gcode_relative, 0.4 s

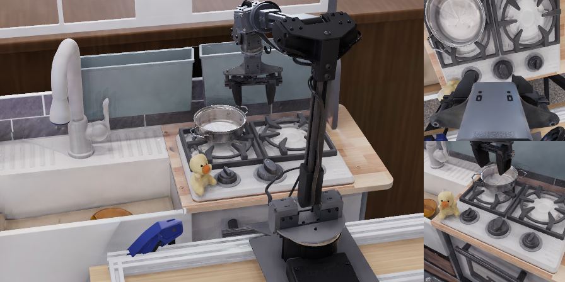R 281 21 145, 8 -9 -99, -18 -98 7, 45. Camera -904 301 830, 83 -14 -54, -17 -99 0

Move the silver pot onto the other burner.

G91 G1 X41.8 Y-1.2 Z-23.0 A5.3 B0.7 C-4.6 S34.0
